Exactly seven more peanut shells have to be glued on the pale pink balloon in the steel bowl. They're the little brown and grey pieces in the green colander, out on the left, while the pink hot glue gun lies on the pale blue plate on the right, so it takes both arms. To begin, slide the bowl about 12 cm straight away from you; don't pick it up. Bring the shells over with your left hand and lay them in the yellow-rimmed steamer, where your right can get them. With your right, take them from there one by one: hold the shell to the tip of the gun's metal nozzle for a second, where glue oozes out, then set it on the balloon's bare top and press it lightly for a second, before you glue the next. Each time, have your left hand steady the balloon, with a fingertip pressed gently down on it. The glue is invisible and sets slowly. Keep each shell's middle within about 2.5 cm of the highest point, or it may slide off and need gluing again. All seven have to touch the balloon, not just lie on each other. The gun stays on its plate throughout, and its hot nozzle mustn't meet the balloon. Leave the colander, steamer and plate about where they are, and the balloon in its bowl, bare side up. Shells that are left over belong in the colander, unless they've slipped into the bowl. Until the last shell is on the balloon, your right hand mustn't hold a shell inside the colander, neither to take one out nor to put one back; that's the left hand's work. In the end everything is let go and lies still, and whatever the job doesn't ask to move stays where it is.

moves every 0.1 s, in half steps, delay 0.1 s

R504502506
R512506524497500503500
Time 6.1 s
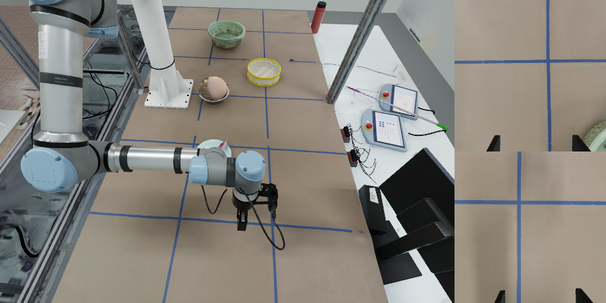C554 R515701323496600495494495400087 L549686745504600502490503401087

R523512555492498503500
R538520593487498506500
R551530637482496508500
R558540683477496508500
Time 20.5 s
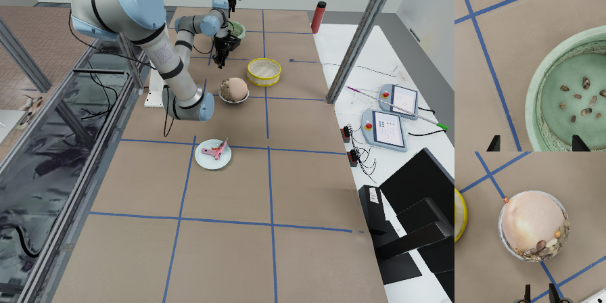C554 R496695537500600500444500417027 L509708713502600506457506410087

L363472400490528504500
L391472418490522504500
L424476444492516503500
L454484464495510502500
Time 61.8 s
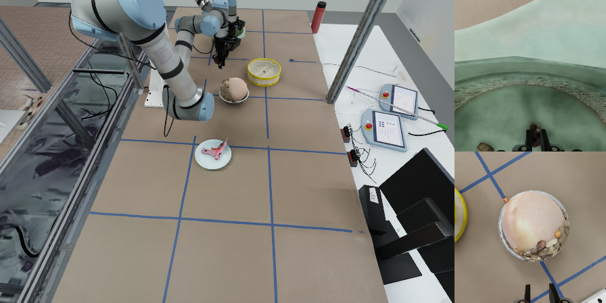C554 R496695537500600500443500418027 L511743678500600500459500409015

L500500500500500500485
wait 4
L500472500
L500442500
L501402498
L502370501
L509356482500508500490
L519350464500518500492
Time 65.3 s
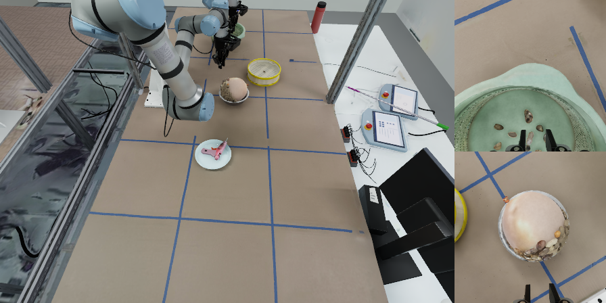C554 R496695537500600500443500418027 L514716673500600500451500413028

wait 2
L484508517
L457520549
L441526567500502500500
L446524560
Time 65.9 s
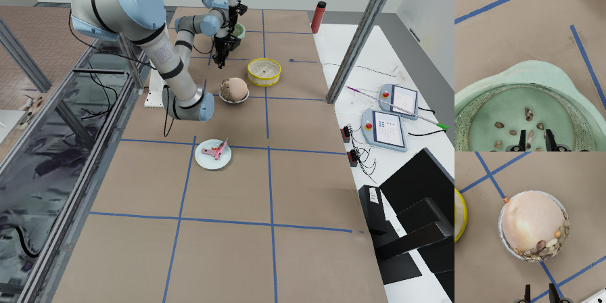C554 R496695537500600500443500418027 L512716675500600500451500413028

L461518545
L476510527
L488506514
L493504508
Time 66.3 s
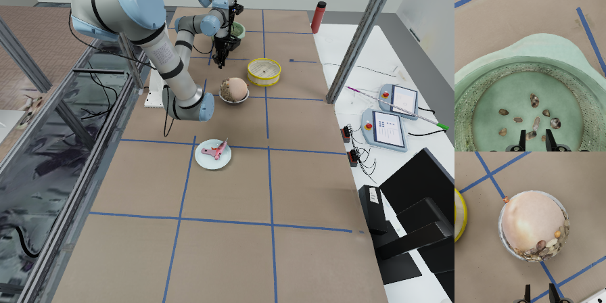C554 R496695537500600500443500418027 L507718681500600500451500413028

L497504503
hold
hold
hold
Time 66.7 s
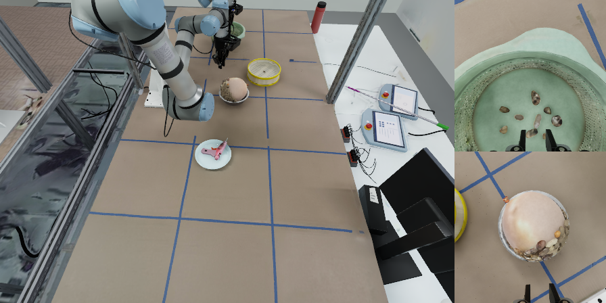C554 R496695537500600500443500418027 L506718681500600500451500413028

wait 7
L509536495500494500500
L519606480500484500500
L522642472500478500500
L517626474500482500500
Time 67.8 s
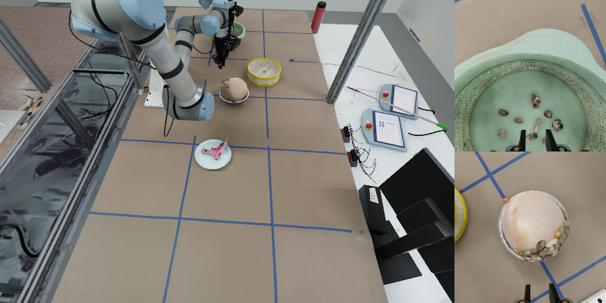C554 R496695537500600500443500418027 L508723680500600500453500412028

L510590480500486500500
L504552489500492500500
L502528494
L501514498
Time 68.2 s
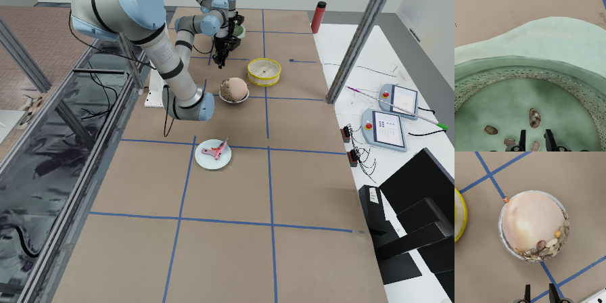C554 R496695537500600500443500418027 L509735678500600500459500409028

L501508498
hold
hold
hold
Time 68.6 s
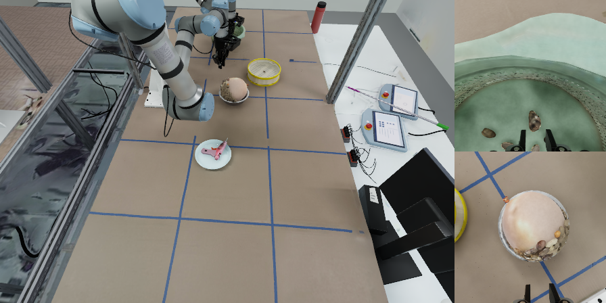C554 R496695537500600500443500418027 L510737677500600500459500409028

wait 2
L502502501
L504508500
L505510498
L507514499
L508514497
L508514497
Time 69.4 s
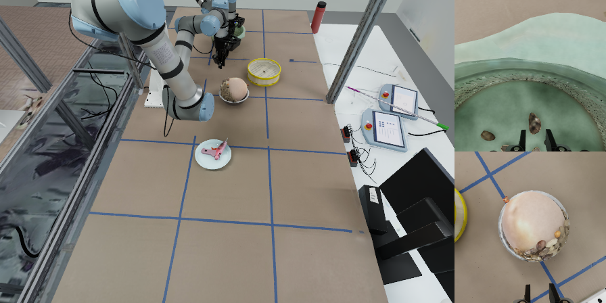C554 R496695537500600500443500418027 L510738677500600500459500409028

L506512496
L505512498
L503512499
L501512498
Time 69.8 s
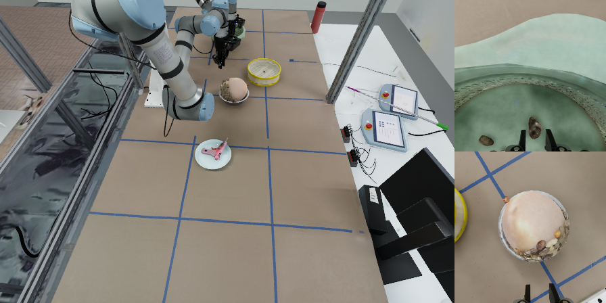C554 R496695537500600500443500418027 L511739677500600500459500409028

L500512500
L500512500
L500510500
L500510500
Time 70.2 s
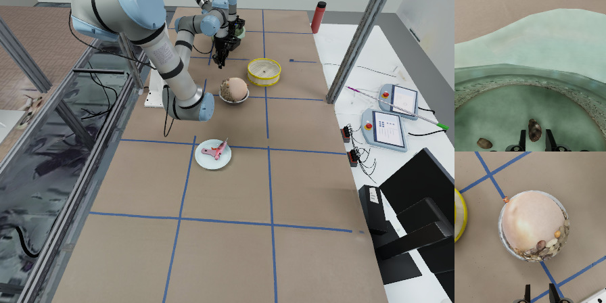C554 R496695537500600500443500418027 L511740677500600500459500409028

L500508500
L500508500
L500508500
L500508500
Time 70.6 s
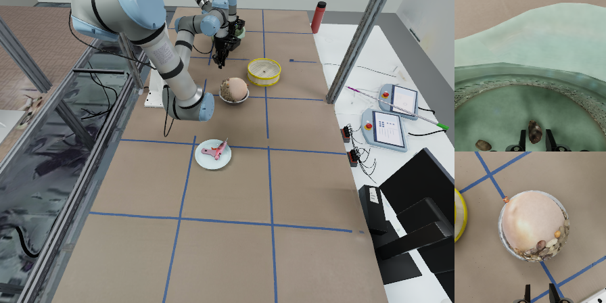C554 R496695537500600500443500418027 L511742677500600500459500409028

L500508500
L500508500
L500508500
L500506500
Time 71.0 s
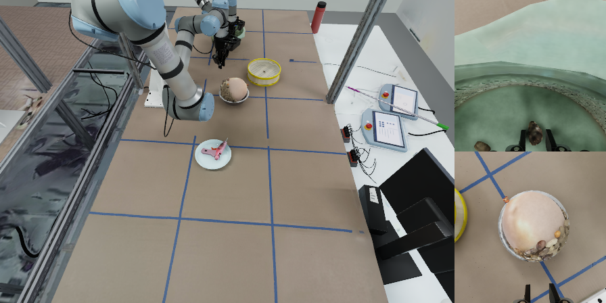C554 R496695537500600500443500418027 L511742677500600500459500409028

L500506500
L500506500
L500504500
hold
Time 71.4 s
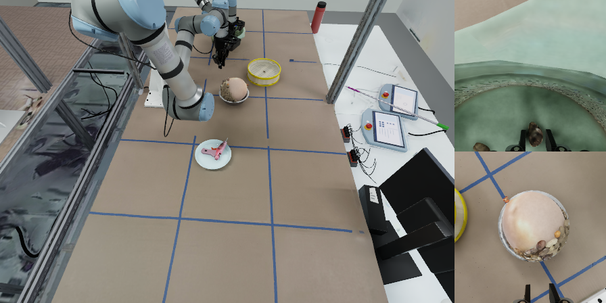C554 R496695537500600500443500418027 L511743677500600500459500409028

hold
hold
hold
L500502500
hold
hold
hold
hold
hold
L500502500
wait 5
L500500500
L500498500
L500498500500500500472
L500498500500500500472
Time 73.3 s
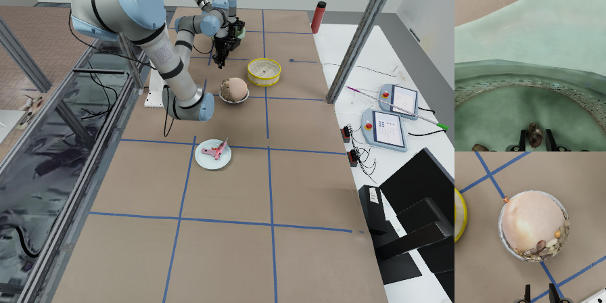C554 R496695537500600500443500418027 L511744677500600500459500409028

L500498500500500500472
hold
L499494502500502500485
L499494502500500500485
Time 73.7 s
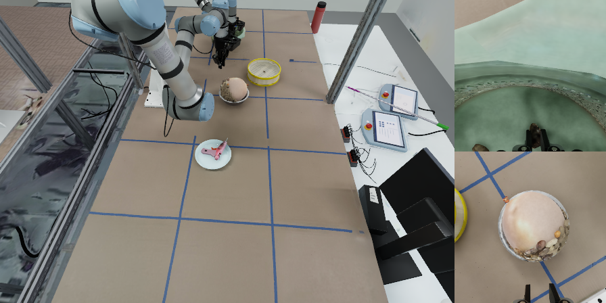C554 R496695537500600500443500418027 L511743677500600500459500409015

L499494502500500500485
L501496503
L501496503
hold
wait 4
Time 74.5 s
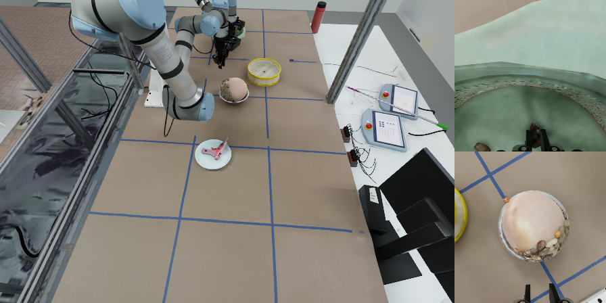C554 R496695537500600500443500418027 L511742677500600500459500409015

hold
L500472500
L500444500
L500404500
L501372498
L510358480500510500490
L519354462500518500490
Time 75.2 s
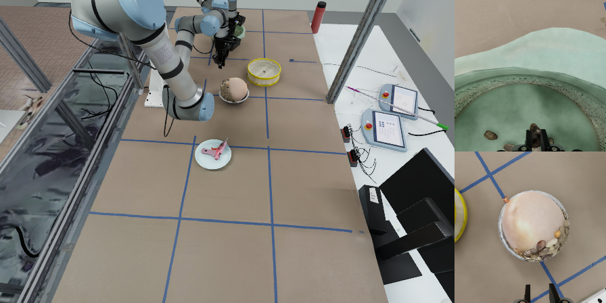C554 R496695537500600500443500418027 L511733677500600500459500409015

L533364434500532500490
L545376410500542500490
L557386391500550500490
L561392380500554500490
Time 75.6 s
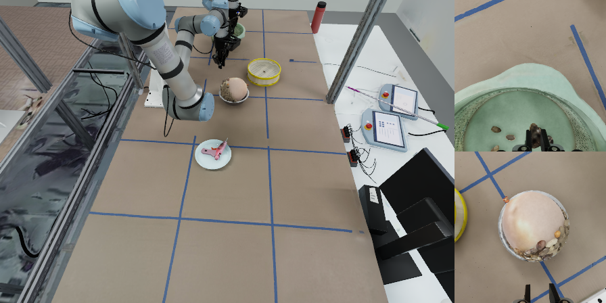C554 R496695537500600500443500418027 L515716670500600500449500414015

L565396375500556500490
L567396372500558500490
L567398372498558499490
L567398372498558499490
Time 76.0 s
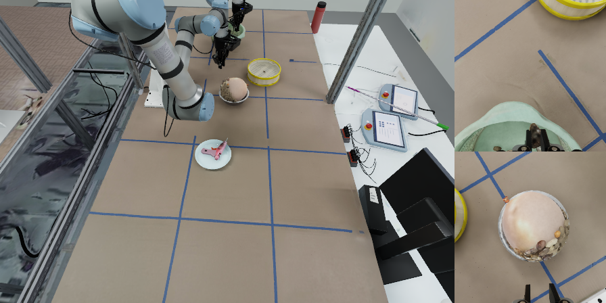C554 R496695537500600500443500418027 L523702654500600500429500430015

L550422402498544499490
L533446434500530500490
L520470461500516500490
L510484480500508500490
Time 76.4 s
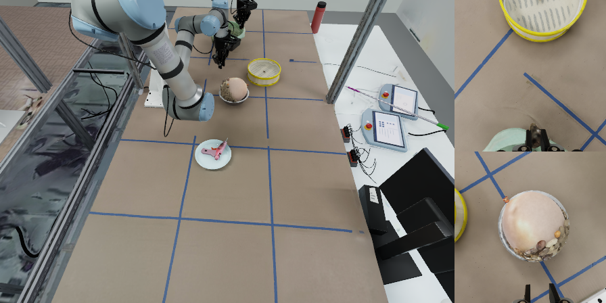C554 R496695537500600500443500418027 L529694644500600500418500442015

L506492490
L502496494
L501498496
hold
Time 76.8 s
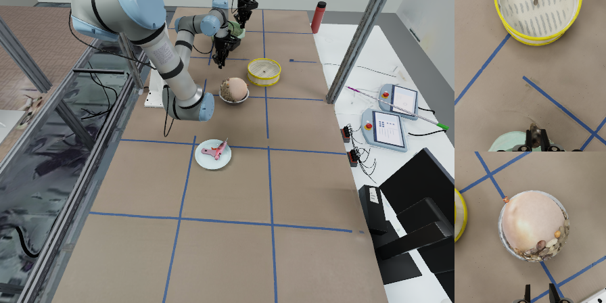C554 R496695537500600500443500418027 L529693642500600500417500445015

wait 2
L507508494
L527528474
L558558446500502500490
L591592407
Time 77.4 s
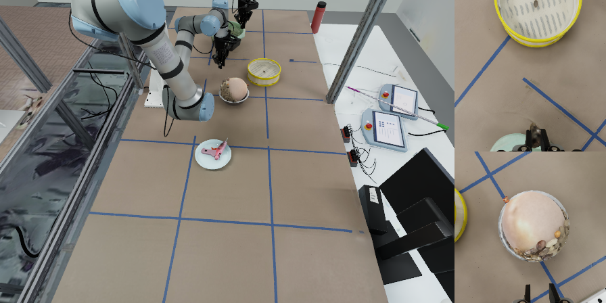C554 R496695537500600500443500418027 L531694640500600500417500445015

L619622364502504501490
L637642324
L609616352
L609620326502504501490
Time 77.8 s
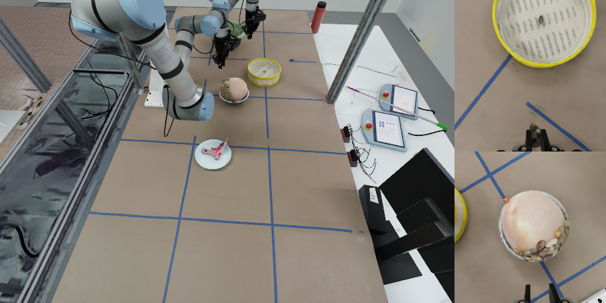C554 R496695537500600500443500418027 L546708624500600500416500446015

L602620304500504500490
L579596340
L575596317500504500490
L566592309
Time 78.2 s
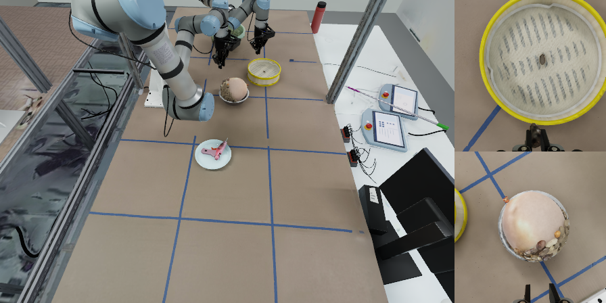C554 R496695537500600500443500418027 L557721603500600500415500447015

L558586301500504500490
L547576312
L532558351
L517538399
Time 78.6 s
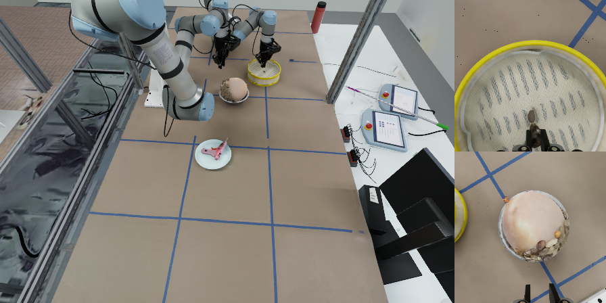C554 R496695537500600500443500418027 L564730584500600500415500448015

L507522440
L502514468
L500508485
L499506493
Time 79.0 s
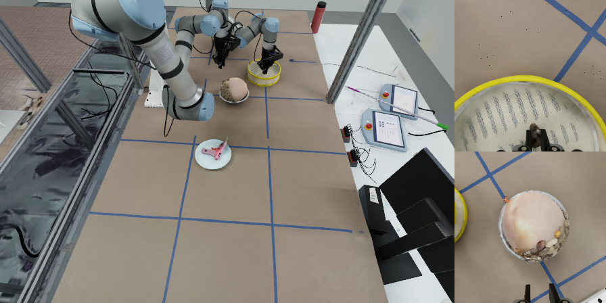C554 R496695537500600500443500418027 L566733574500600500414500448015

L498504495
L499504497
hold
hold
